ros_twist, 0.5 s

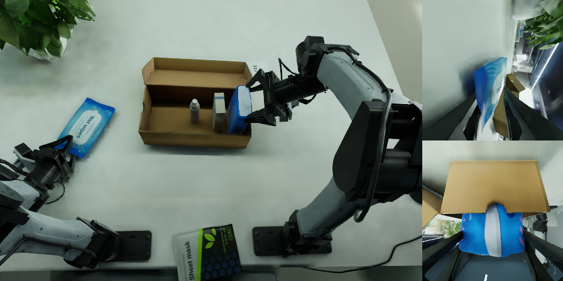R 334 -121 126, 3 77 -64, -100 5 1, 87. L 266 364 25, 90 -24 -37, 36 -8 93, 37. Camera -1 14 699, 38 -6 -92, -3 -100 5

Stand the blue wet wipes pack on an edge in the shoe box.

right_twist: {linear: {x: -0.001, y: 0.000, z: -0.001}, angular: {x: 0.00, y: 0.00, z: 0.00}}
right_gripper: {position: 0.082}
left_twist: {linear: {x: 0.001, y: 0.000, z: 0.001}, angular: {x: 0.00, y: 0.00, z: 0.00}}
left_gripper: {position: 0.036}
